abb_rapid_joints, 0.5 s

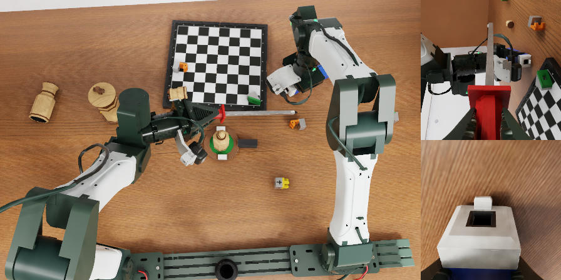R joints 4 138 110 -62 4 -111, 464 -229 18, 3 -7 -100, 91 42 0, 34. L joints -16 90 36 31 55 110, 318 16 175, 29 -93 -22, -5 22 -97, 20. Camera 8 26 895, 33 0 -94, -5 -100 -1
T_ROB_R: MoveAbsJ [3.7,138.2,110.2,-61.6,3.8,-111.3], vmax, fine, tool0;
T_ROB_R: g_MoveTo 33.8;
T_ROB_L: MoveAbsJ [-16.1,89.8,35.8,30.7,55.0,109.8], vmax, fine, tool0;
T_ROB_L: g_MoveTo 19.8;

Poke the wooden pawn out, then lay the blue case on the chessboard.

T_ROB_R: MoveAbsJ [3.8,135.6,112.2,-62.9,3.9,-111.1], vmax, fine, tool0;
T_ROB_R: g_MoveTo 73.1;
T_ROB_L: g_MoveTo 0.0;
